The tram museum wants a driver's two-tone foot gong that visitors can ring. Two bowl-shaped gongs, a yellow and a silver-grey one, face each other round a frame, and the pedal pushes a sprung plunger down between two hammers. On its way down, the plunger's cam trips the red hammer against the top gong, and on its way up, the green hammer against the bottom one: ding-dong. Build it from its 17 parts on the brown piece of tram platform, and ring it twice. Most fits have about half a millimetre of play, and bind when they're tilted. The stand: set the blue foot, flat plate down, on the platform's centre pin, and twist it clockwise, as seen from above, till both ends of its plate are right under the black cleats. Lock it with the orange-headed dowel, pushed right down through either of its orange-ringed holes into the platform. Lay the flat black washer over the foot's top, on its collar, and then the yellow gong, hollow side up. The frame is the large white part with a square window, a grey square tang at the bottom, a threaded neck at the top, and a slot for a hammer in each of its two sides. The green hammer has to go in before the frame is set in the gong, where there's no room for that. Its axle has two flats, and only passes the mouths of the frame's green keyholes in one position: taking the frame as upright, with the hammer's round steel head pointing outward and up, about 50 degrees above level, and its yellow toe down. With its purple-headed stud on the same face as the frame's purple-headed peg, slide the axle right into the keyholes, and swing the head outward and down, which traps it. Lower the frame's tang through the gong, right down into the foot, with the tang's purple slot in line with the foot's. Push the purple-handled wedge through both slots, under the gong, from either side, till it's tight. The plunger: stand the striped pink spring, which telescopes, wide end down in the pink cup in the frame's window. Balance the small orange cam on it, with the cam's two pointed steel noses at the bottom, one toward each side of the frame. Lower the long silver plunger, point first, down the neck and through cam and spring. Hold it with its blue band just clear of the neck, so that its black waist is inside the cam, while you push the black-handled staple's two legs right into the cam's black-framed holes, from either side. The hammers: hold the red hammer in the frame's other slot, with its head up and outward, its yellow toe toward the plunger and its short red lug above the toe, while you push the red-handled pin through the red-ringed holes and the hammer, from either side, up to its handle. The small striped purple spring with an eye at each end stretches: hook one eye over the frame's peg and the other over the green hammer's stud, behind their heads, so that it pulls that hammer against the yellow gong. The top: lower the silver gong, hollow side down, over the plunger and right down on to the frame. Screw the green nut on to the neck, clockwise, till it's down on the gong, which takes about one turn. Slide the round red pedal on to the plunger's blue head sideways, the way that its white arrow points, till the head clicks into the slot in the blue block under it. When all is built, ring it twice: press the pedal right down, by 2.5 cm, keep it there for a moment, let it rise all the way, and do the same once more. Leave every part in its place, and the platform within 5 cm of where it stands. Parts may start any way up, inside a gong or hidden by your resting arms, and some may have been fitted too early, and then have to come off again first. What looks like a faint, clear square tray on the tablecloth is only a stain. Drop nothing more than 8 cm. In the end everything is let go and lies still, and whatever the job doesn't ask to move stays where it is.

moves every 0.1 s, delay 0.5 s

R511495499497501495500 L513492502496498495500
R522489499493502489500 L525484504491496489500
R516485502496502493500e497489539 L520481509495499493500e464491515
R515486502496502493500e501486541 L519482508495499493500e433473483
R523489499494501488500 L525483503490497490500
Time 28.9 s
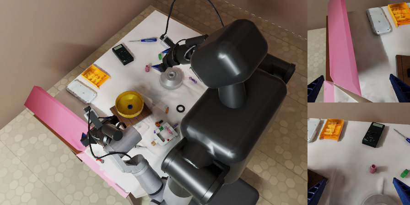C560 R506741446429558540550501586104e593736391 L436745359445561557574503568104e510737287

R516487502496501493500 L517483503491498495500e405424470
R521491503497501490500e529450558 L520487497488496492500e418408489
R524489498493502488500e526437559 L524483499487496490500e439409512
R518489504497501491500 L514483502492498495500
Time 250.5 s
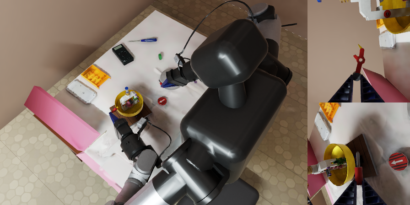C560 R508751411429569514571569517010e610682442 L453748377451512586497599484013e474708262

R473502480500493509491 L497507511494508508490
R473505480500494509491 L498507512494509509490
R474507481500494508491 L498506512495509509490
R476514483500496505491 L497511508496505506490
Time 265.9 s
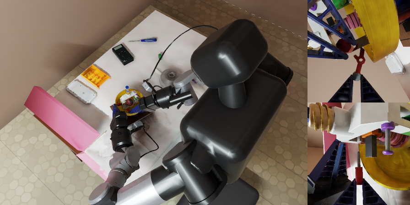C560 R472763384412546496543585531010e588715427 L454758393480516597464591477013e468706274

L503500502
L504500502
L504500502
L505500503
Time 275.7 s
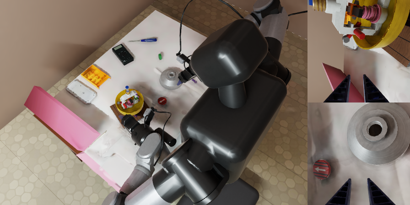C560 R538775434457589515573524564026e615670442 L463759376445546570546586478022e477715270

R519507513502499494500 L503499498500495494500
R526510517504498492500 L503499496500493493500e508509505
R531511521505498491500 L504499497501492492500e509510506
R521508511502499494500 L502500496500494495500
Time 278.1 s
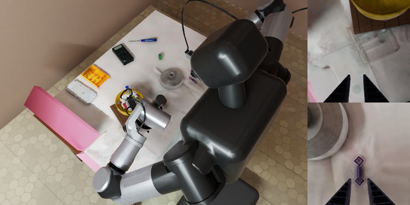C560 R558782449476594524571500570026e618666441 L478760360472593525588514545022e468710291

L502500496500493494500e492487496
L500500498500496498500e492487498
L497500499
hold
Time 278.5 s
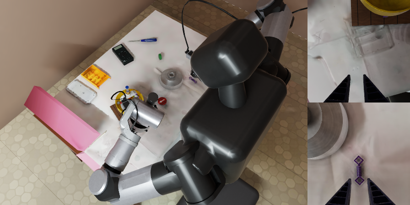C560 R558782449477594523571500570026e618666441 L480760358481596522584504554022e466707289

hold
hold
hold
R499509501501499500500
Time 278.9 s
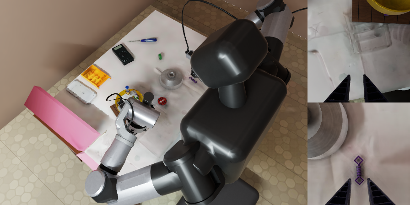C560 R558782449477594524571500570026e617667441 L480760357484596521581500559022e464704288

R497518502
R497520500500500501500 Le492485501
R497517501 Le489480501
R499513500500499501500
R498508500
R500504500
R499501499 Le496491501
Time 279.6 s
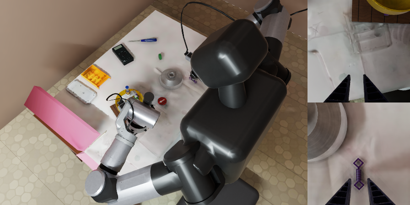C560 R557787450476594525571500571026e616670442 L481760357485596521580500559022e464703288

R499500499500500500474 Le496491501
R499500499500500500474
R499500499500500500487
R499500499500500500494
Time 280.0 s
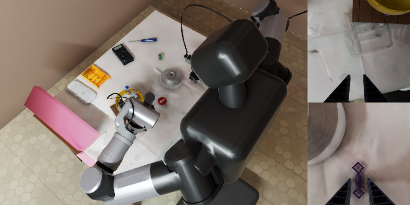C560 R557791450475594524570500571026e615673442 L480760357484596521581500559022e461699288

R499500499500500500494
R498500499500500500494
R497487497 L501500500499493496500
R495474494500498501493 L502500499499487492500
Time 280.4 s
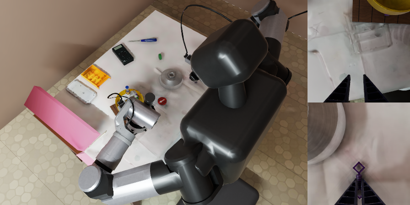C560 R557791450475594524570500571008e615673442 L480760357484596521581500559022e461697288

R486478487501489501493 L501500500500485491500
R481490478501483500493 L502501500500484491500e497492498
R480497472500481500493 L501500500499484492500e495489498
R481499472499481500493 L499500499499485493500
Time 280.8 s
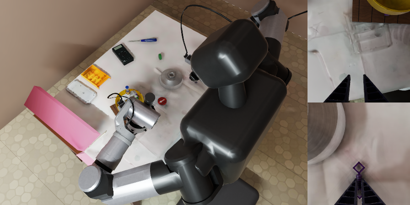C560 R558790449476594524571500571008e615673442 L481760357486597520578499562022e460697288

R481499472499481501493 L501500499499485492500
R481499473500481501493 L501500499499484491500
R481500472500481500493 L501500500500484491500
R480499472500481500493 L501501499500484491500e499497492
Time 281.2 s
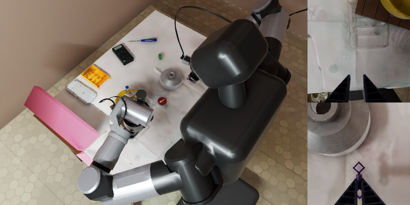C560 R551784441471594519554499584008e614671442 L482760357495599516561490579022e460696287

R481499473500481500494 L501501499499484492500e499496493
R481499473500481500494 L501501498499485492500
R481500473500482500493 L502500499500485491500
R481500473500482500493 L501500499499484491500
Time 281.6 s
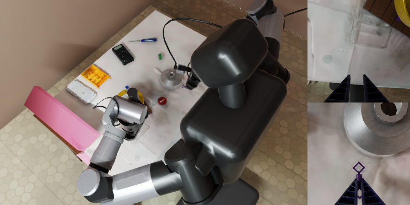C560 R543784430467594510528500596008e610674443 L483760356504599515539485591022e460696286

R482500474500481500493 L501500500499485492500
R482499476500481500494 L501501500499485492500
R481499475500482500494 L501501499499484491500
R480500475501482501493 L501501499500484491500
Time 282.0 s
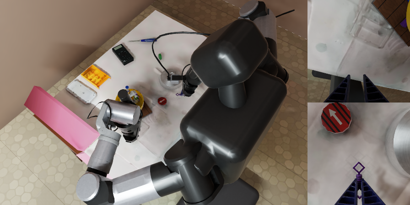C560 R535784416466594499497500600008e601678444 L484761356514598516512483598022e460696282

R481500474501481501494 L501501499500484492500
R482500475500481500494 L502501499499484491500
R481500476500481500494 L502501500499485491500
R480500476501482500494 L500501500499485492500
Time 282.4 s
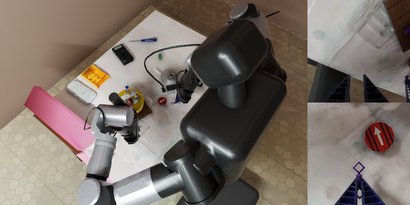C560 R528784406467594490472501596008e593680444 L485761356522596518490484598022e462697279

R484509481500487500494 L501501500499484492500
R490517490500493501493 L501502500500486492500e508508489
R496515497501497500493 L500501499500491495500e507508492
R499506498 L501501500500489494500
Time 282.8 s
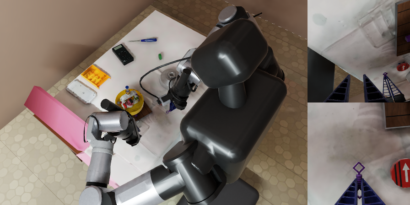C560 R520784394472594480443501582008e580684443 L486761356530592523463489592022e464699273

L502501501500486492500
L504506501499491494500
L503510503499497498500
L505510504500498499500
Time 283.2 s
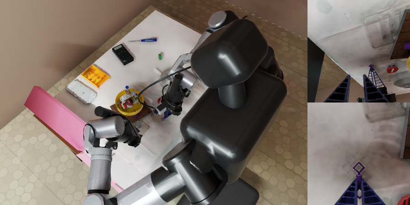C560 R516789389474594478435500576008e574686441 L486762356534590528447494585022e466700270

L504508502
L504507501
L504506502500499499500
L504506502
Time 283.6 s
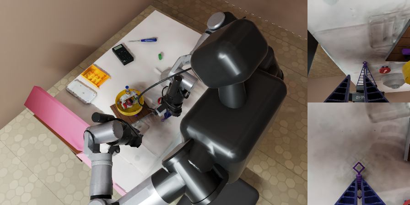C560 R516789389474594478435500576008e573687440 L487764357537587532436499577022e468703268

L503506501
L503506501
L502504500
L501502500
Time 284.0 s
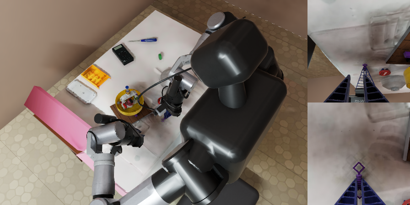C560 R516789389474594478435500576008e573687440 L488766358537587533435499576022e469705268

hold
hold
hold
hold
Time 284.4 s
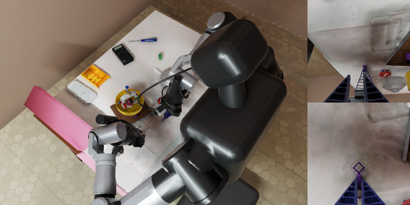C560 R516789389474594478435500576008e573687440 L489768358537587533435500576022e469706269

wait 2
R500503500
R501505500
R502505500
R502503499
R501501499
R501501499
R501501499
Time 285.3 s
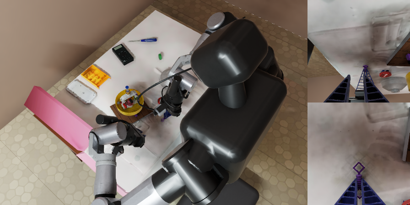C560 R516790390474594478435499576008e573687440 L489768358537587533435500576022e469706269

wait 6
R500500500500500500514
R500500500500500500514
R500500500500500500511
hold
hold
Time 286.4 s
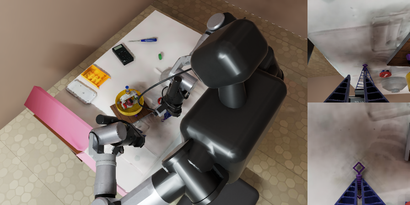C560 R516791389474594478435500576008e573688440 L489768358537587533435500576022e469706269

hold
hold
R501492502 L509505511
R503483504 L518510522
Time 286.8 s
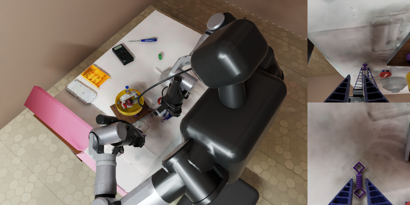C560 R516791389474594478435500576021e573687440 L489768358537587533435500576022e469707270

R501479505 L521509525
R500481512498504499500 L519509524
R501482520495509498500 L520510526
R499484523496510499500 L520510525
R499486524496509499500 L520510524
R499487525495510499500 L520511525e512516524
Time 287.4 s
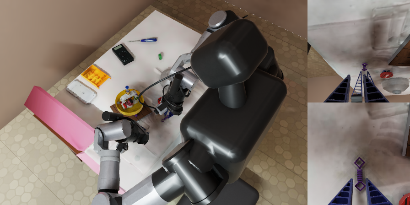C560 R518786390475594478435500576021e576684442 L495772365537587533435500576022e471710275

R498488527496510499500 L520510525e513515524
R499488525496509499500 L520510524
R499487526496510499500 L519511525
R499488525496510499500 L519510524
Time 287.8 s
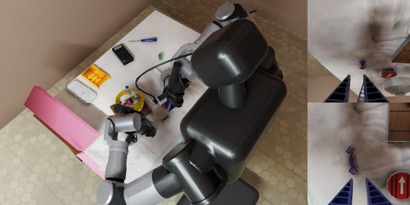C560 R520779399475593473446510584021e582677444 L505777376537587533435499576022e474717286

R500488526495511499500 L510506513
R500488526495511498500 L502501504
R500490524496509498500 L498500501
R500494514498505500500
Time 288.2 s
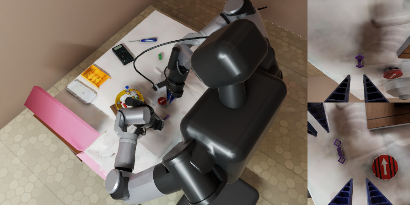C560 R520775409473592471459517590021e588673445 L513782386537587533435500576022e478721295

R501495512499504499500
R500494511498505499500
R499494513498505500500
R501495510498504499500
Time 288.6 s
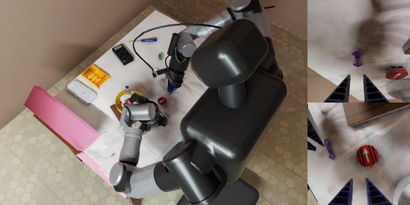C560 R520771418472590468471524593021e593671446 L515783388538587533435500576022e480722299

R501496508499503499500
R500496507499502500500
R500496506499502500500
R500497507499503499500
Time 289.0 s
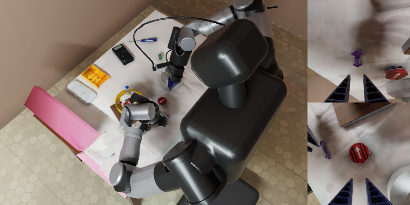C560 R521769422470590467477527594021e595670446 L515783389537587533435500576022e480722299

R500496506
R500497504499501500500
R500498502
hold
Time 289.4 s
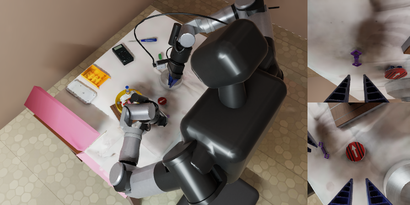C560 R521768425470589467480528594021e595670446 L515783389537587533435500576022e480722299

hold
hold
hold
hold
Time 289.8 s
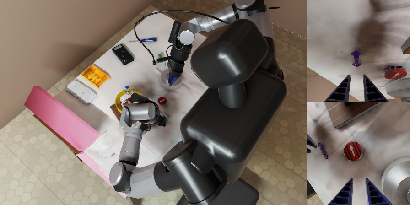C560 R521768426470589466482530594021e596669446 L515783389537587533435500576022e480722299

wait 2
L502508502
L504517503
L507518502
L506516501
L504511502
L503509501
L502505500
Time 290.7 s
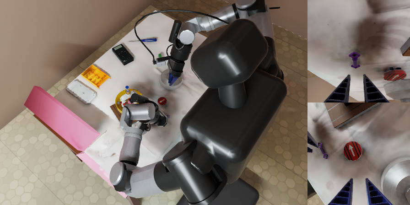C560 R521767426470589466482530594021e596669446 L515786390537587533434499576022e481723299

L502502499
L502501499499500499478
L502500499499500499478
L501500500500500500490
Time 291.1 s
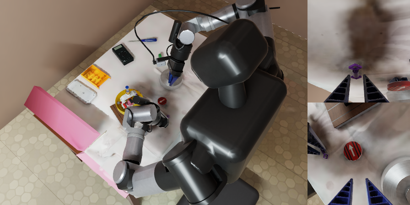C560 R521767426470589466482530594021e596669446 L516791391537587533434499575022e483724301

L500500500500500500493
L501500500500500500493
L501500500500500500493
R494497498496507498500 L500487500500501501493
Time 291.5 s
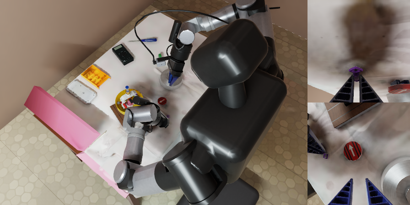C560 R521767426470589466482530594021e596669446 L517791390538587532434500575008e483724301

R487495495493515497500 L498474500501502502493
R483494495492516497500 L495475504503506508493
R482493494492516497500 L494484503503509513493
R483493495492516497500 L495489502503511514493e497496507
R483493494492515498500 L493490502503512514493e498496507
R483494496492516497500 L494490503504511514493
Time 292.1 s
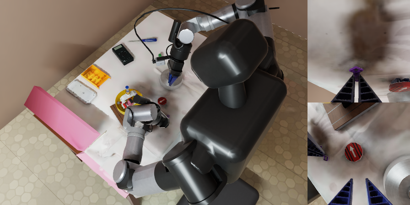C560 R520766425468588465494535593021e595670446 L516786390537587532435500576008e482723301

R482493495492516497500 L493490503504511514493
R482493495492516497500 L493492501503512514493
R483493494491516497500 L492491502503512515493
R483493495492516497500 L492491502503511515493
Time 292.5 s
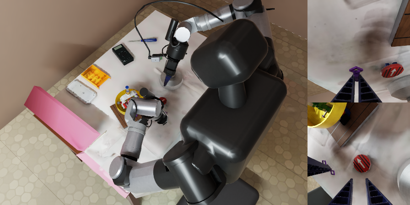C560 R513764423464585462518547587021e592671446 L512781391523592531448484584008e479720304

R483493495492516497500 L492491503503511514493
R483494494492516497500 L492492502503512514493
R484495494492516497500 L492492502503511515493
R485494493492515497500 L492492502503511515493
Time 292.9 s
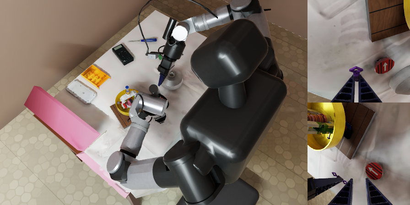C560 R507761421459582460541556572021e590671446 L508778392508594534467471590008e477717307

R486495492491515497500 L493491502503512514493
R485494493491515497500 L492492501503511514493e499498502
R485495493492516496500 L492492502503511515493e500499501
R484494492492516497500 L494492501502511514493
